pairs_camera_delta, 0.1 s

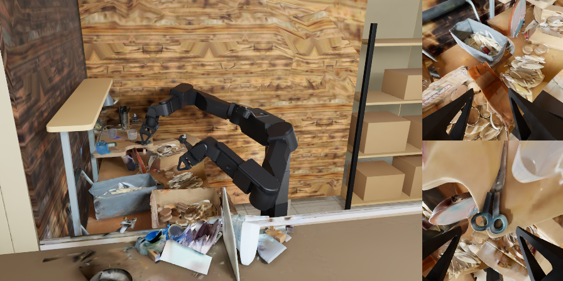R -344 -10 1996, -28 88 39, 16 -35 92, 96. L -122 112 1642, -62 55 56, 49 -29 82, 63. Base. Camera 864, 0 -94 -34

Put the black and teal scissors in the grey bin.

R: position x=-2 y=+7 z=+1 rotation rx=-0.1 ry=-0.1 rz=-0.1 grip=+1 | L: grip=+1 | base forward=+0 left=+0 turn_left=+0.0
